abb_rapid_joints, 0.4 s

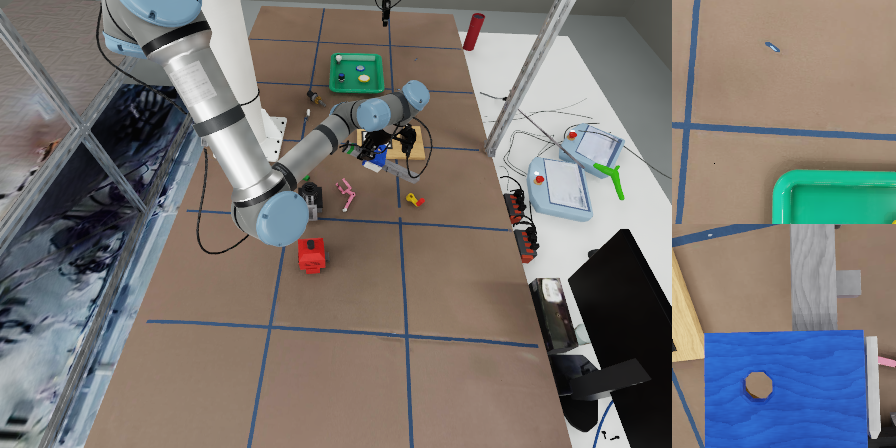R joints 52 -60 99 -110 148 45, 451 -249 187, -40 20 -89, -13 -98 -16, 30. L joints -73 -97 -100 -94 -132 -30, 541 626 206, 4 1 -100, 5 -100 -1, 50. Camera 410 -1103 1005, -3 57 -82, 100 6 1
T_ROB_R: MoveAbsJ [52.0,-60.3,99.1,-110.1,148.3,45.5], vmax, fine, tool0;
T_ROB_R: g_MoveTo 30.4;
T_ROB_L: MoveAbsJ [-72.6,-96.6,-99.6,-93.6,-131.8,-30.3], vmax, fine, tool0;
T_ROB_L: g_MoveTo 49.7;

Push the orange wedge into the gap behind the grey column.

T_ROB_R: MoveAbsJ [55.8,-53.0,98.0,-128.8,180.0,2.4], vmax, fine, tool0;
T_ROB_R: g_MoveTo 0.0;
T_ROB_L: MoveAbsJ [-58.3,-106.5,-96.9,-99.0,-122.9,-54.8], vmax, fine, tool0;
T_ROB_L: g_MoveTo 40.7;
